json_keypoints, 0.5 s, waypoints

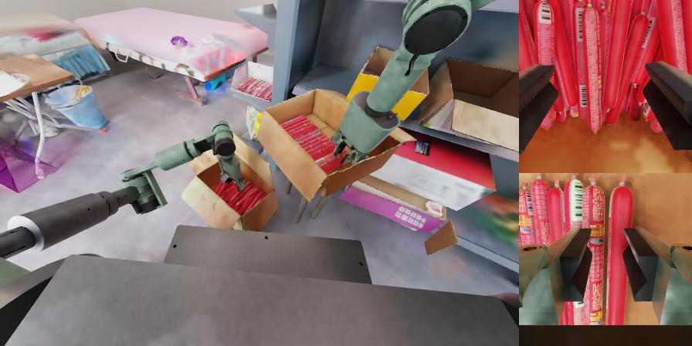R 482 -202 505, 30 -9 -95, -81 -55 -21, 22. L 557 163 193, 3 -1 -100, 54 84 1, 57. Base. Head 5 52. Camera 108 5 876, 61 6 -79, 9 -100 0
{"right": {"points": [446.1, -191.6, 618.5, 499.3, -190.5, 508.9, 465.1, -213.8, 500.2]}, "left": {"points": [553.6, 163.8, 312.5, 578.0, 195.3, 192.8, 536.1, 130.2, 192.2]}, "base": [0.0, 0.0, 0.000], "head": [0.087, 0.906]}

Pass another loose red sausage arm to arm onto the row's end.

{"right": {"points": [474.0, -169.0, 684.0, 529.4, -164.1, 570.5, 463.3, -207.3, 564.0]}, "left": {"points": [551.0, 144.5, 266.5, 571.0, 168.0, 148.4, 546.7, 130.7, 145.3]}, "head": [0.085, 0.904]}
